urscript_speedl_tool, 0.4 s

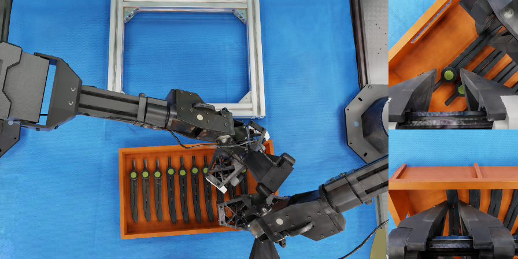R 151 771 -17, 0 99 11, -100 1 -7, 12. L 144 758 60, 34 90 -28, -65 1 -76, 29. Camera 787, 4 98 19, 100 -4 0

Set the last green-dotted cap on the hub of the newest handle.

speedl(in_tool([0.000, -0.001, 0.003, 0.02, 0.00, 0.00]), a=5) # right
rq_move(170) # right
speedl(in_tool([0.030, -0.005, -0.104, -0.01, 0.00, 0.00]), a=5) # left
rq_move(145) # left
